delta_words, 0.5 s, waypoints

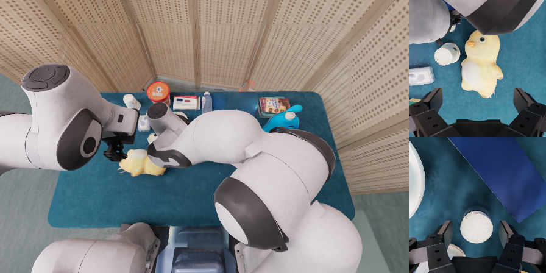R -148 824 290, 1 100 0, 43 -1 -90, 56. L -254 553 199, -1 100 2, -5 2 -100, 85. Camera 871, 1 93 37, 100 -1 0

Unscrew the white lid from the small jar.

R right 1 up 4 tipaway 0 close 56
